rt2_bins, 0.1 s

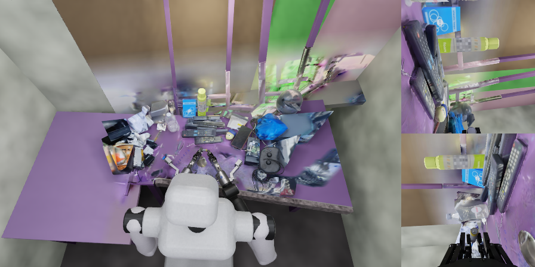R 443 -38 110, 87 49 -8, -9 -1 -100, 29. L 465 9 106, 87 -48 8, -8 1 100, 13. Camera -127 -18 1342, 50 3 -87, 5 -100 0

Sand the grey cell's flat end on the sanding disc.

0 128 129 128 129 128 128 146 128 128 128 128 128 128 255
